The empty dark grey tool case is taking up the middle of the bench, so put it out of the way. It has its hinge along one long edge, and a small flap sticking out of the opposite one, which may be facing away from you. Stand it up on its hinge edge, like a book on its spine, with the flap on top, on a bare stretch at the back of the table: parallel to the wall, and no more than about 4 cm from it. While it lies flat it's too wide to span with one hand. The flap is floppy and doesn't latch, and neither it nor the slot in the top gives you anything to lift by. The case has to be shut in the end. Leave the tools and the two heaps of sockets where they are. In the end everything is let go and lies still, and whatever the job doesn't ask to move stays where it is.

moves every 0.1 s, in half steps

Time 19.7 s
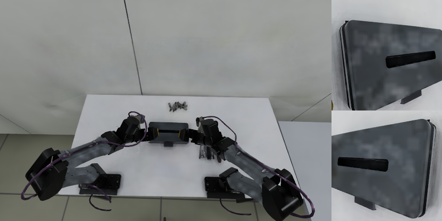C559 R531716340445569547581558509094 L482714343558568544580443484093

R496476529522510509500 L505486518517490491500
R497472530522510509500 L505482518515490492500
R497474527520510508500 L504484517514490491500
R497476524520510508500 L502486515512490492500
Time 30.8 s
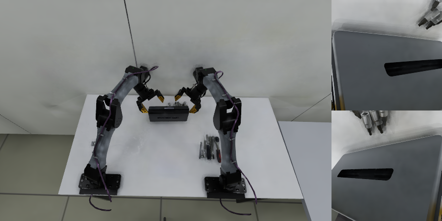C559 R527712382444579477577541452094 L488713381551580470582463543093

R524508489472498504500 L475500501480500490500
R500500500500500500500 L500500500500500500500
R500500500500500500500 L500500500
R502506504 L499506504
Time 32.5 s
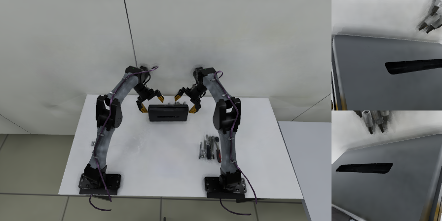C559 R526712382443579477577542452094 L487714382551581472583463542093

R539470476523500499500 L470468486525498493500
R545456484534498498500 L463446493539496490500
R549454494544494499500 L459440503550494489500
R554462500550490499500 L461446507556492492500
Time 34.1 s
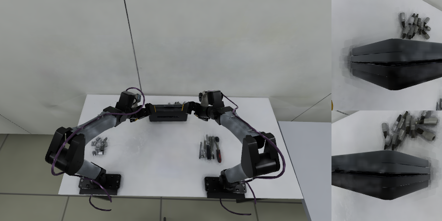C559 R535707371442568545578562505094 L478709369555571544580439498093

R506476508564500496500 L508466518569500501500
R505474510564500496500 L508464518568500500500
R506472511552500496500 L507462522558498499500
R505470513551502498500 L507458522557498497500
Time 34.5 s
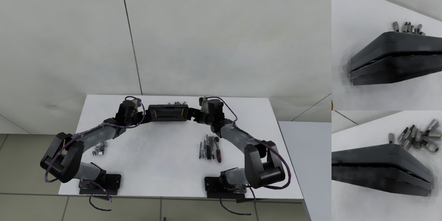C559 R535708369442558557578560518094 L478710367555561557580442485093

R505470510554502498500 L508456521558498499500
R507476504547502497500 L506460514552498499500
R507474507537502496500 L506458517542498498500
R508466515528502496500 L504454520532498497500
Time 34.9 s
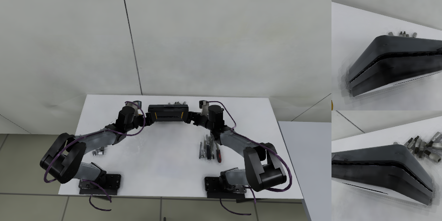C559 R534708368441548565577557527094 L479710367555551566580445476093

R508470512522502496500 L502458518525498499500
R509480508515502495500 L502468513520500499500
R509486505513502495500 L500474508516500501500
R509490502510502495500 L500476508514500499500
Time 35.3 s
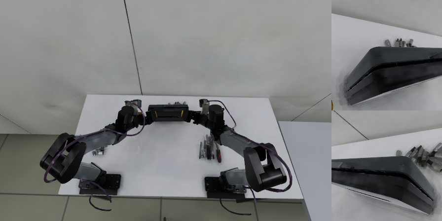C559 R534705370441544568577556531094 L479708369555547569580446473093

R510492501510502495500 L500478506513500501500
R510492501508502494500 L502478507513498501500
R510494501508502494500 L500478506513498501500
R510494501507502495500 L499478507513498501500
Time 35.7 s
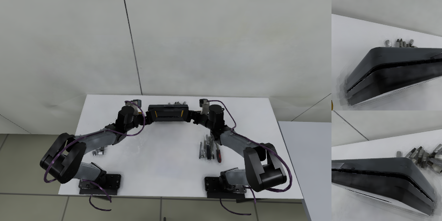C559 R534705370441543568577556531094 L479708369555547569580446473093

R510494501507502495500 L502478507513500501500
R510494501507502495500 L502478507513500501500
R510494501507502495500 L502478507513500501500
R510494501507502495500 L502478507511500499500
R510494501507502495500 L502478507513500498500
R507496501506502497500 L500480506511500499500
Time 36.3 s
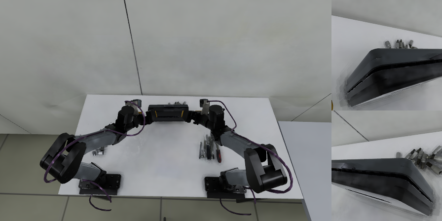C559 R534705369442543569578554532094 L479707369555546569580447472093

R504498501 L500480506511500499500
R504500501 L500484503508500500500
R504500501 L500484503508500500500
R504500501 L500484503508498500500
R504500501 L500486503508498500500
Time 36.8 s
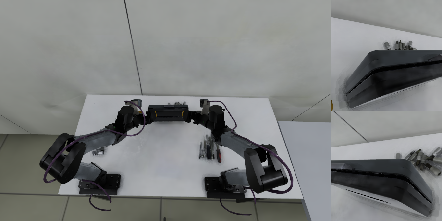C559 R534705369442542570578554532094 L479707370555546570580447472093

R504500501 L500486503508500500500
R504500501 L500486503508500500500
L500486503508500500500
L500486503508500500500
R492516512 L512500514508500500500
R481532523501502499500 L522516526508502500500
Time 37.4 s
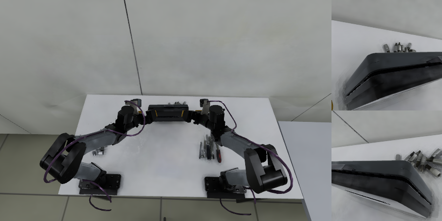C559 R534704370442541570578553533094 L480706370555544571580447471093

R473538527 L532522527
R466542520 L538526524
R467520516 L540502518
R468506514 L541482521508498497500
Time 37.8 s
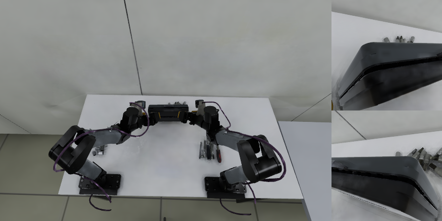C559 R530710372443543570579551534094 L484712371556546569580448470093

R471500511497502506500 L536474520508500494500
R471498508498500509500 L533476517508502491500
R473494508498498509500 L530480511505504491500
R475494507498496509500 L529484507504504490500
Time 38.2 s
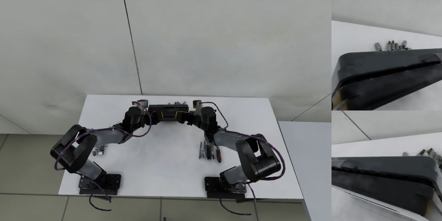C559 R527709371441541570578551536094 L487710371557543570579448467093

R475494507498494509500 L530480506504506490500
R473494505498494509500 L533478506504508490500
R472492504498492509500 L537474504505508488500
R468488503499490510500 L541472502506510487500
R468490503499490510500 L540472504506510487500
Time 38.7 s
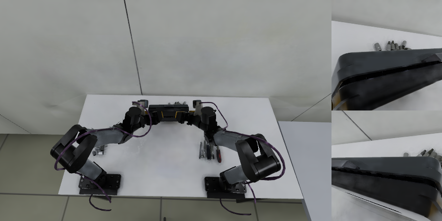C559 R527709371441541570578552536094 L487710371557543570579448467093

R468490503499490510500 L540472504505510486500
R468490503499490510500 L538472503505512486500
R466490502499490510500 L540472501505512486500
R466490502499490510500 L540472501505512486500
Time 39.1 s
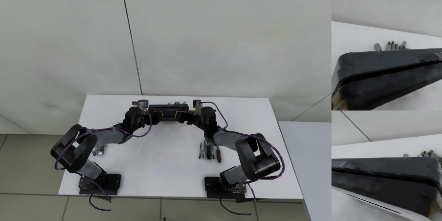C559 R527709372441540570578552535094 L487710371557543570579448467093

R469490499498488509500 L540472501504512487500
R467490497498488509500 L540472501504512487500
R469490496498488509500 L540472501504512487500
R469490496498488509500 L540472501505512486500
R469490496498488509500 L540472501505512486500
R469490496498488509500 L540472501504512487500
R469490496498488509500 L540472501505512486500
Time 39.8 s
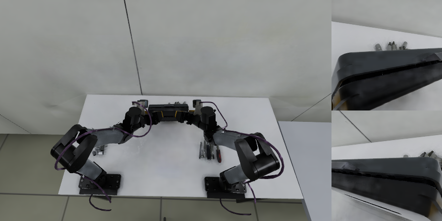C559 R526709372441540571578552535094 L487710372556543571579449468093

R471490496498488509500 L541472500504512487500
R474490493499488507500 L542472498505514486500
R476490491499488507500 L545472498505516486500
R476490491499488507500 L545472498505516486500
R490498493497492503500 L528480499502510489500
R501504496496498502500 L514488502501506493500
R503504494 L513488501501506493500
R511510497496500499500 L503494503500504494500
R518514498494504497500 L494498503498500496500
R524516498494506497500 L489502503499498499500
R528518499494506495500 L487504502
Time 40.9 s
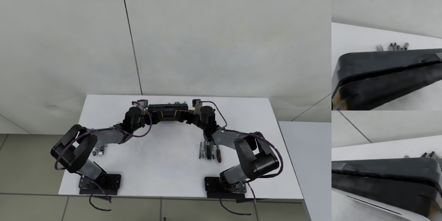C559 R526709373441540570577553535094 L487710372556543571580449468093

R527520503494506495500 L489504503
R526522505493506496500 L490502508
R524522509493506496500 L495500512
R525524514494506495500 L496500516
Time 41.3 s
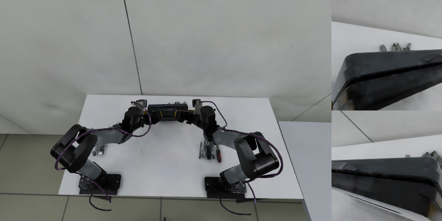C559 R526709372440540570577553535094 L485710372555543572580449470093

R524524522494508495500 L499500518
R525520520496508496500 L501500517
R526514516498508496500 L503500514
R526512513498508496500 L505500513
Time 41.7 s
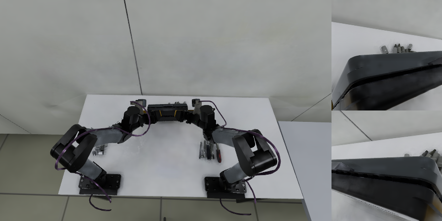C559 R525710374440541569577554535094 L485710373555543572580448470093

R527512512497508494500 L505500513
R527512512497510494500 L505500513
R527512512497510494500 L505500513
R527512512497510494500 L505500513
R527512512497510494500 L505498513
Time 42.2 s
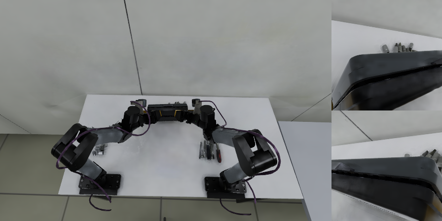C559 R525710374440541569576554535094 L485711373555544571580448470093

R527512512497510494500 L505494510
R526512513497510494500 L505492507
R527512512497510494500 L503494506
R525514512497508494500 L502496504
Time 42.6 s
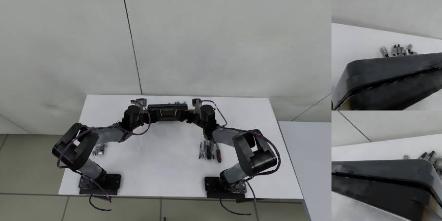C559 R526710374440540569577554535094 L485711374556543571580448469093

R523514507497508494500 L502498504
R522514509497508494500
R520514508497508494500
R520514508497508494500
R520514508497508494500 L500498503
R520514508497508494500
R520514508497508494500
R519514506497506494500
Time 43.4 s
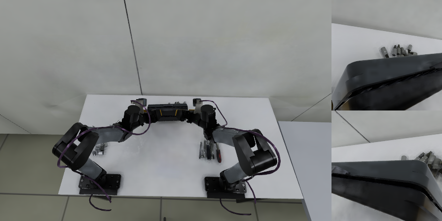C559 R527710375441541570577554534094 L485711374556543571580448469093

R516512504497506494500
R510510501
R507510501
R507510501
R507510501
R507508501
R500508503498500496500 L503500500
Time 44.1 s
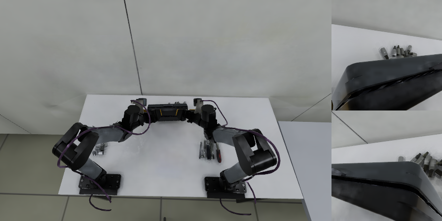C559 R528710375442541570577554533094 L485710375556543571580448469093

R493508502 L506500500500496500500
R490510502 L506500500
R489508501498498496500 L507500498
R484502496500494500500 L514494497500500497500
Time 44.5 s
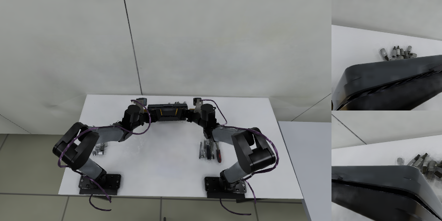C559 R527711376442541570578554532094 L486710375556543571579448469093

R476498491501490501500 L521488495500502494500
R477498490501490501500 L521490492500504494500
R475494488501490501500 L524490489501504493500
R473490488503488503500 L525488488501506493500
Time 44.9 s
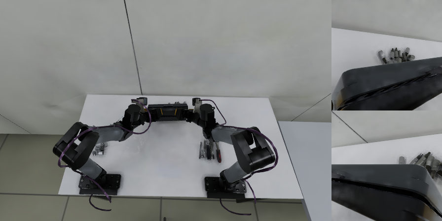C559 R526711376441542570577554533094 L486709375556542571579448468093

R471486487503486506500 L529486486502508491500
R470486486503486506500 L530484484501510490500
R465484485505484507500 L536480484502512489500
R462482482503482508500 L540478483502514489500
R462482482503482508500 L539478481502514489500
R462482482503482508500 L539478481502514489500
R462482482503482508500 L539478481502514489500
R462482482503482508500 L539478481502514489500
R464482483503482508500 L539478481502514489500
R464482483503482508500 L537478483502512489500
R464482483503482508500 L537478483502512489500
R464482483505482507500 L537478483502512489500
R463466485508482510500 L539462484506512487500
R461450489512482511500 L541446488509512484500
R461440489513482509500 L541434488509512484500
R460428490515482511500 L541424488512514484500
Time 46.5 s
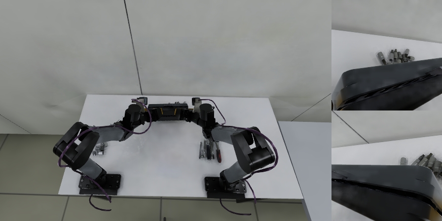C559 R526711376441541569577554533094 L487709376556541572579448468093

R448418485513482509500 L529416483509514484500
R440408480513482512500 L517408478511516483500
R427408479513484512500 L503408479512518484500
R418414480513484515500 L496414480511520485500
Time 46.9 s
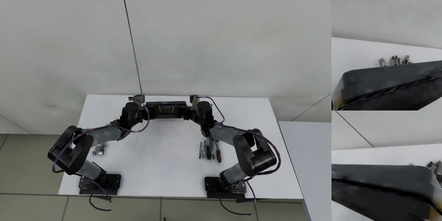C559 R522705377441540570578552535094 L482703377553540575580448470093

R416428480509486514500 L492434476509524487500
R416438480508488515500 L493448469505528488500
R414444484506490514500 L493458466505530488500
R416450488506490514500 L493468461502532491500
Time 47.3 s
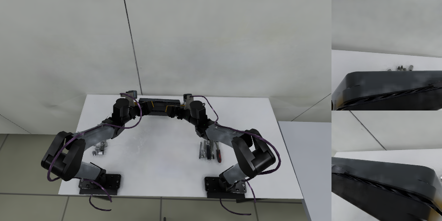C559 R513701376440539570577552537094 L474698380552537577580448471093

R415456492505492513500 L491480457501532493500
R418462492505492513500 L491490454500534494500
R420464492505492513500 L495494452498534493500
R428462493505494513500 L501496452498532493500
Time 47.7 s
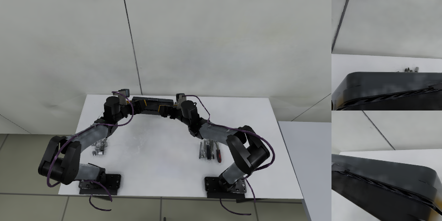C559 R504701376440539570577552537094 L465696381553537577580449469093

R436460496506494514500 L509496451498532493500
R450458495506494514500 L522496449498532493500
R455460496506494514500 L526496451495532493500
R456458495506494514500 L526498451495530493500
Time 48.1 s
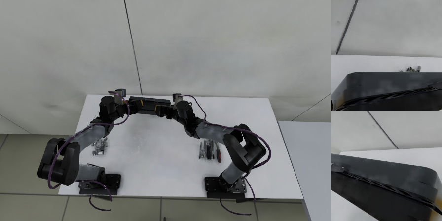C559 R500701376441540570577553536094 L461696381554536576580449468093

R452458496508494515500 L522500452495528493500
R452456496508494515500 L521498454495528493500
R452456496508492515500 L521498454495526493500
R452454496509492514500 L521500454495526493500
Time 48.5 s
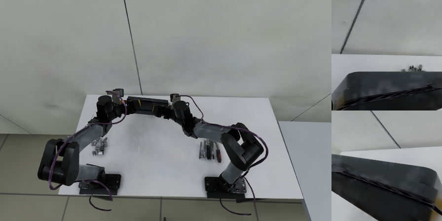C559 R497701376441540570577553535094 L458696381555537575580449467093

R457454496509492514500 L526498454497526492500
R463454496509494514500 L532500453495526493500
R467456494509494514500 L538502453495526493500
R469456496509492514500 L538502453495526493500
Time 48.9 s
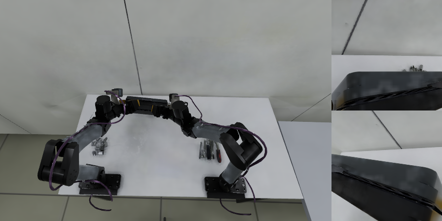C559 R496701376441540570578553535094 L457696381555537575579449466093

R469456496509492514500 L538502453494526492500
R469456496508492515500 L538502453494526492500
R469456496508492515500 L538500453494524492500
R469456496509492514500 L538502453494524492500
R469456496509492514500 L538502453494524492500
R459456512509492514500 L527504470494524492500
R447456528509492514500 L518504486494526492500
R438456544509492514500 L510506504494526492500
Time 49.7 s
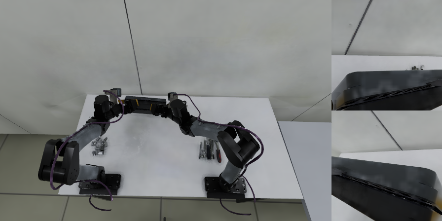C559 R494702379442540570578553534094 L455697383555537575580449467093

R439456549509492514500 L511506521494528492500
R443456554509492514500 L517502526495528493500
R447456555511492515500 L522498526498530493500
R447460555509492514500 L522498526498530493500
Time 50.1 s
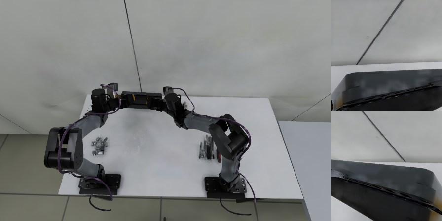C559 R488702389443539572578553533094 L449698392555538575580449467093

R447464555508490512500 L524500527497530492500
R446466556508490512500 L523502532495528490500
R447468558506488511500 L524504533494528492500
R451474547506488511500 L529508524494528492500
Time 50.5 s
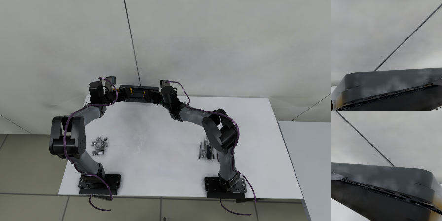C559 R484702400444538573578554532094 L445699404555537575579450466093

R455476537506486508500 L532512516491528492500
R461486519506486508500 L540520498491528492500
R465494509505486507500 L543528485490526491500
R467506497505486507500 L547538475490524491500
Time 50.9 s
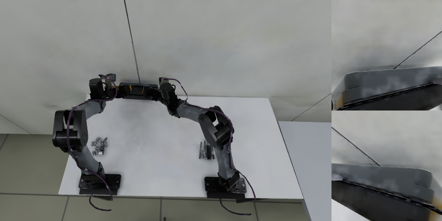C559 R483704405444539573578554531094 L444702409557538573579450465093

R467510494506486508500 L546542474490524491500
R469510493506486508500 L545542471492524490500
R470504491508486510500 L544540467492522490500
R470494491509486511500 L542534466495522490500
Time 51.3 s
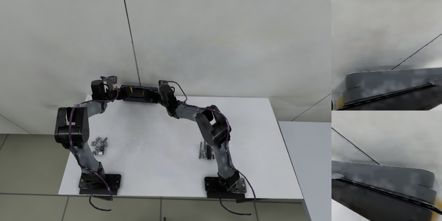C559 R483711405445542572580553530094 L444707409557540572579449466093

R471492490509486511500 L542534463494522492500
R473498488508486510500 L542536460492522490500
R475504486508486510500 L545538457490522491500
R475508483506486508500 L545540454488522489500
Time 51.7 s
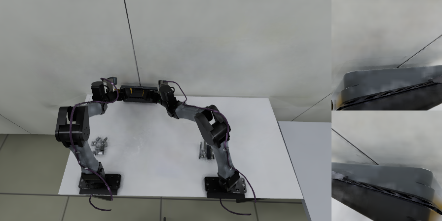C559 R482711406444540573579553531094 L443709410557538573579449465093

R477514481503486508500 L546540455487522491500
R478520480500486506500 L546546453485520489500
R476520478500486506500 L546546453484520491500
R478520477499486504500 L546544453483520489500
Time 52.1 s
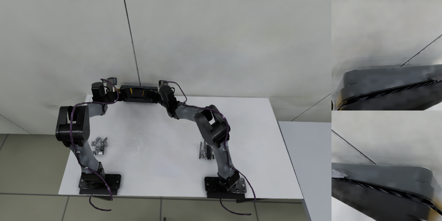C559 R482711406444539573578554531094 L443709410557536574579450464093

R478520477499486504500 L546544453480520490500
R478520477499486504500 L546544453480522490500
R478520477499486504500 L546544453480522490500
R478520477499486504500 L545544451480520490500
R478520477499486504500 L545544451480520490500
R478520477499486504500 L545544451480520490500
R478520477499486504500 L545544451480520490500
R478520477499486504500 L545544451480520490500
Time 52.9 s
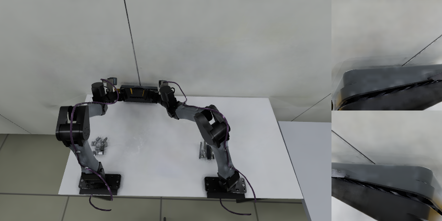C559 R482711406444539573578554531094 L443709410557536574579451464093

R478520477499486504500 L545544451478520491500
R478520477499486504500 L545542454478520491500
R478520477499486504500 L545544454477520490500
R478520477497486503500 L545542454477520490500
R494526483497492500500 L528542461477516493500
R512532490496496496500 L513542465477510495500
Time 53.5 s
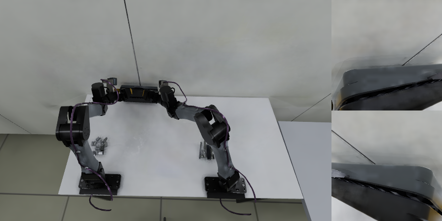C559 R482711406444538573578554531094 L443709410557536574579451463093

R529532494494500495500 L497536470477506495500
R548532498492504490500 L480532474477502498500
R561524496492504490500 L466524475477500498500
R571510494494506492500 L452514478480498501500
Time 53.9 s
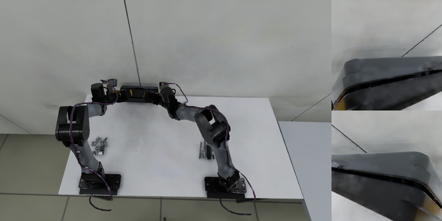C559 R484715404443541571578554531094 L443711407560538570577448463093

R576486491495506493500 L442494477483498501500
R579454491498508496500 L437472480490496502500
R571424476497506497500 L440444467489496503500
R565418459488506495500 L448420453487496505500
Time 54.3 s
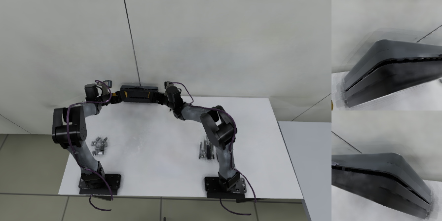C559 R491709402443542571578555531094 L436711404561543567576444467093

R559420435476506494500 L455398434479498505500
R559426418463506493500 L458394418468498506500
R557436403450508492500 L464402400456496503500
R552442396443508491500 L469416382446496502500
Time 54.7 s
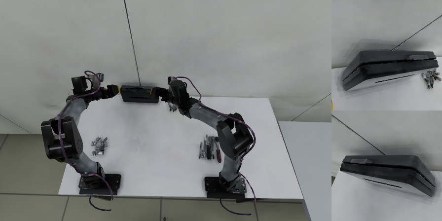C559 R495692393442548566577558525094 L431691397560549564577443471093

R543470423454508491500 L480458398452496502500
R534492447467508492500 L487492423463496502500
R534520466477508490500 L492516444472498501500
R533526479483510489500 L488516459480496501500
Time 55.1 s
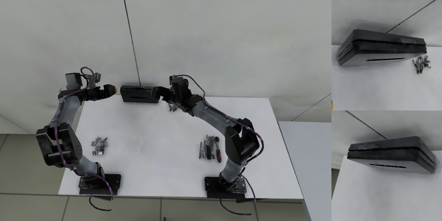C559 R496688386443556559578560518094 L431687389560556556577440478093

R529514486488508492500 L487506469486496503500
R528508487490508493500 L485502475490496502500
R528506490493508493500 L485500478492494503500
R527504492494508495500 L485498481493494505500
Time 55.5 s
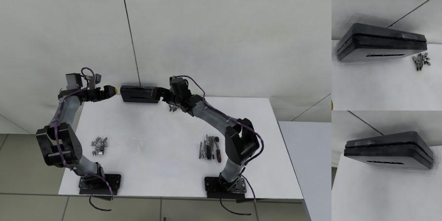C559 R496689386443558558578560517094 L431688388561557555576439479093

R527502492494508495500 L485498481493494505500
R527502492494508495500 L485498481493494505500
R527504492494508495500 L485498481493494505500
R527502492494508495500 L485498481493494505500
R527502492494508495500 L484496482494494503500
